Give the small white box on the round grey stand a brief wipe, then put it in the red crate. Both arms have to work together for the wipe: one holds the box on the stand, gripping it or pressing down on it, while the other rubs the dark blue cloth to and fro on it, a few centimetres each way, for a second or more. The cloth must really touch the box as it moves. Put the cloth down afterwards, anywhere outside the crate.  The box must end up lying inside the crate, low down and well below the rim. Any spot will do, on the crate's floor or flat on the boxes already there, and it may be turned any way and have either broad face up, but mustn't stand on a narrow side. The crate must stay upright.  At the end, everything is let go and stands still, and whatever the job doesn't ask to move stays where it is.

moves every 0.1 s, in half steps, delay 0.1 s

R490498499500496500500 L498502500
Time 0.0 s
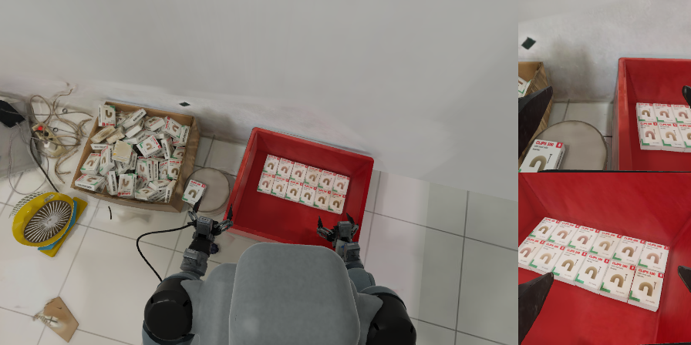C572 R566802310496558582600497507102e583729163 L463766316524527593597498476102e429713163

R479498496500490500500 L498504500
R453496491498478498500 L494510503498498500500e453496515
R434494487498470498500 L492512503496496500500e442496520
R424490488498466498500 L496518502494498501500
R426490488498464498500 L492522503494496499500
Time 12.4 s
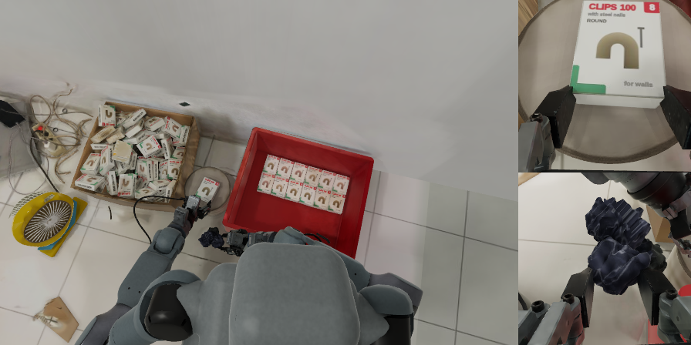C572 R460799283423563511513498599035e599755235 L441832332526569567594499465063e395735207

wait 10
R503484510
R504466522
R510444555
R514434577
R509446588
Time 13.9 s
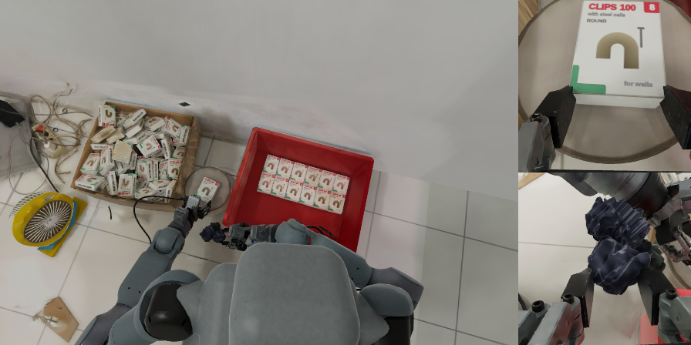C572 R463790292423563510513499599035e600753242 L441832332526569567594499465063e395735207

R500468580502502500490
R498484573e527446628
R494500575501504494490e517446621
R488512576503504492490
R479514571499506494490
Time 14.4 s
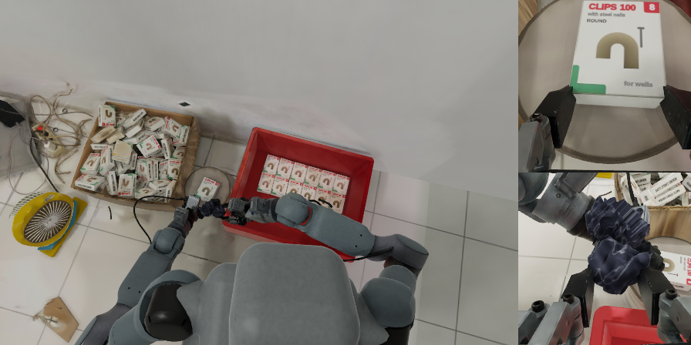C572 R461785311424564513515499599035e601746264 L441832332526569567594499465063e395735207

R477516571500506496490
R477520573501506494490
R475520569500506496490
R475522569500508496490
R477526569499508494490
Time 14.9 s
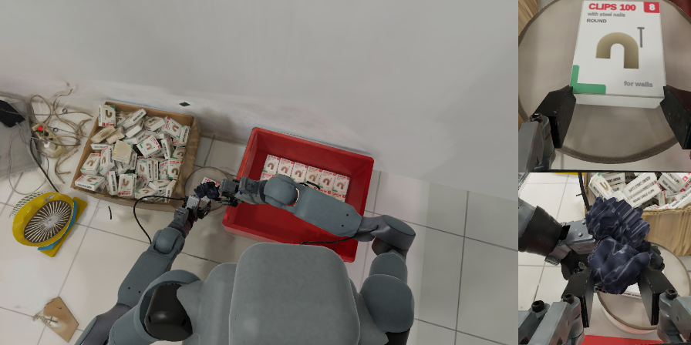C572 R455789328427567516521498598035e592743277 L441832332526569567594499465063e395735207

R475524569499508494490e463476554
R476536563499510494490e465476550
R482552556499510494490
R480560544497510494490
R485568534497512494490
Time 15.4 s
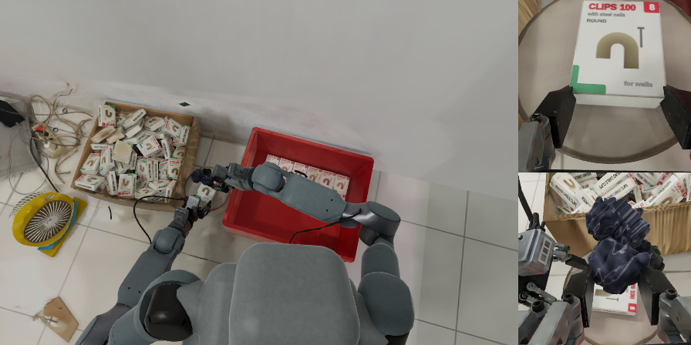C572 R449798342432570521529499596035e583742285 L441832332526569567594499465063e395735207

R488576517497514494490e466506506
R490584505497514492490e470504505
R492576501499510492490
R492562501500508496490
R496556496498508496490
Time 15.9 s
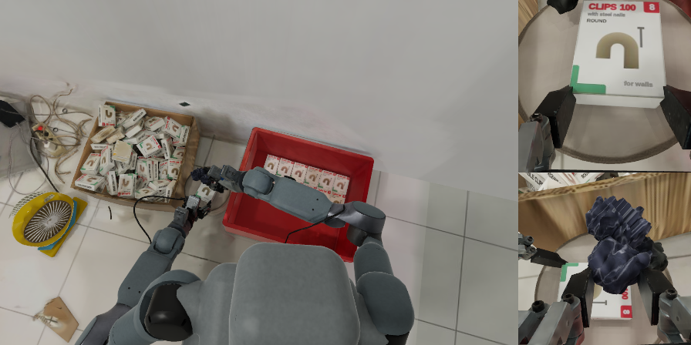C572 R446814345437573528538498592035e575743286 L441832332526569567594499465063e395735207

R496546496498508496490e483500506
R494536497e487492511
R500530500
R500524502
R500522500
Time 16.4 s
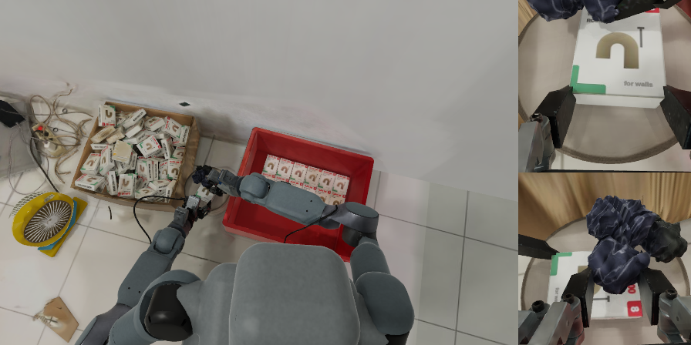C572 R446822346439574529542498591035e572744286 L441832332526569567594499465063e395735207

R498520496e495490513
R500520496e495488515
R502520498
R504520498
R504516498
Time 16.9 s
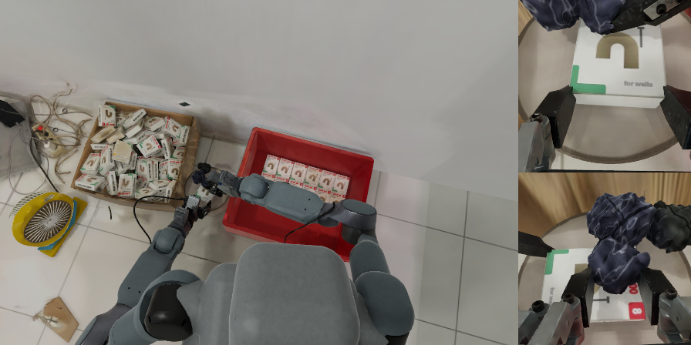C572 R445825345439574529541499591035e571743288 L441832332526569567594499465063e395735207

R504512498
R506512495
R506512495
R506512495
R506512495
R506512495
R506512495
R504510496
R504510496
R506510495
R506510495
R506510495
R500510484
R495508472
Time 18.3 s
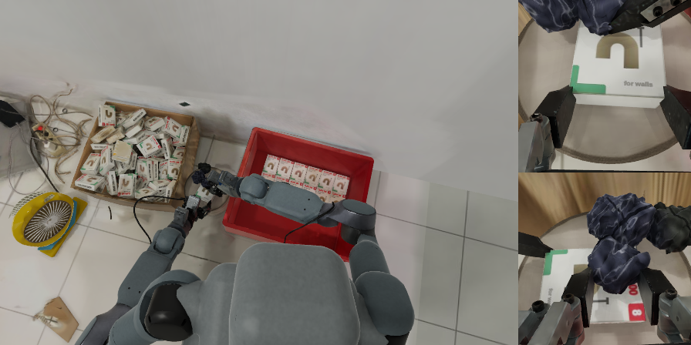C572 R444825346439573530542498591035e570743287 L441832332526569567594499465063e396735207

R489508457
R486508445
R487508449
R489508455e500498502
R500508484e502486516
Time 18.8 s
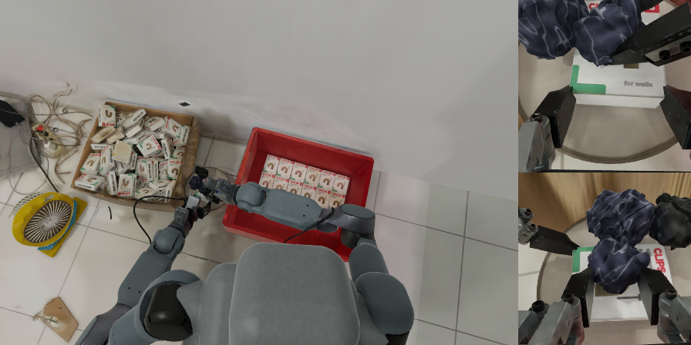C572 R442825338439573530543498590035e570744286 L441832332526569567594499465063e396735207

R511510511
R520508536
R528508553
R532510557502504496490
R530510553502504496490
